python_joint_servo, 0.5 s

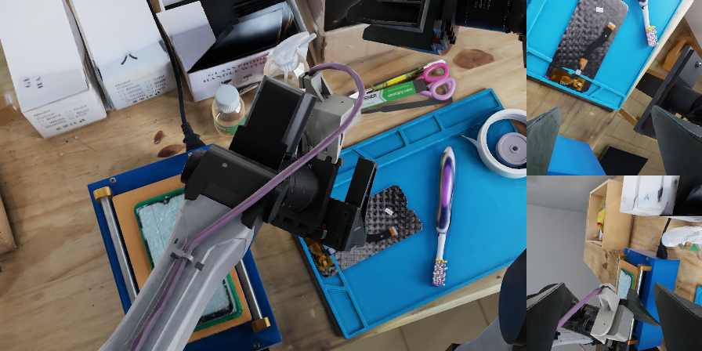R joints -28 101 90 -41 -72 21, 403 -261 286, 63 74 -25, 10 -40 -91, 84. L joints -47 117 101 -49 28 -7, 245 -161 134, -10 -60 -80, -70 -53 48, 85. Camera 94 -15 952, 27 -11 -96, -38 -93 0
right.servo_j([-0.497, 1.769, 1.578, -0.709, -1.249, 0.359])
right.gripper.move(0.084)
left.servo_j([-0.822, 2.037, 1.757, -0.851, 0.494, -0.130])
left.gripper.move(0.085)

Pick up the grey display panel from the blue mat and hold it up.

right.servo_j([-0.498, 1.771, 1.585, -0.716, -1.250, 0.359])
left.servo_j([-0.954, 2.304, 2.117, -1.123, 0.257, 0.190])
